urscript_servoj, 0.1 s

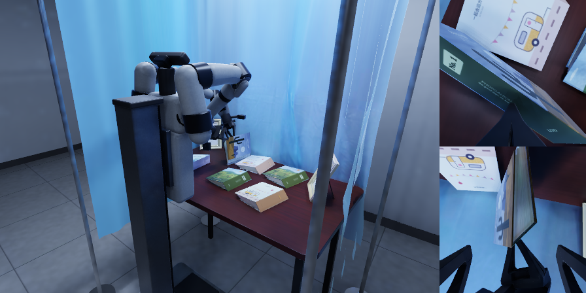R joints -95 -2 -109 -100 -50 27 -68, 424 110 174, 78 -9 -62, -3 98 -19, 79. L joints -81 25 -88 -57 55 27 -52, 533 112 155, 3 -42 -91, -92 -37 15, 0. Camera -636 -760 626, 72 60 -34, 64 -77 0
servoj([-1.6619, -0.0270, -1.9093, -1.7526, -0.8748, 0.4693, -1.1870]) # right
rq_move(30) # right
servoj([-1.4051, 0.4395, -1.5360, -1.0035, 0.9564, 0.4648, -0.9104]) # left
rq_move(255) # left

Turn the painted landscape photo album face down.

servoj([-1.6615, -0.0254, -1.9110, -1.7519, -0.8729, 0.4728, -1.1892]) # right
rq_move(27) # right
